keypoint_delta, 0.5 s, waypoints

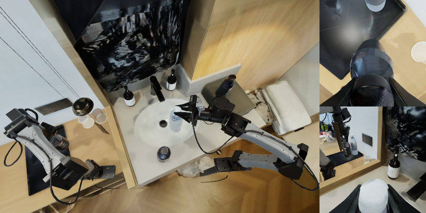R 81 622 307, -96 13 23, 23 -1 97, 31. L -549 763 220, -23 97 7, 34 1 94, 39. Camera 889, 0 89 46, 100 0 0

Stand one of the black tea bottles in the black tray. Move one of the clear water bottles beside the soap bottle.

R438470515506477535493476475 L463498482501500470521501546
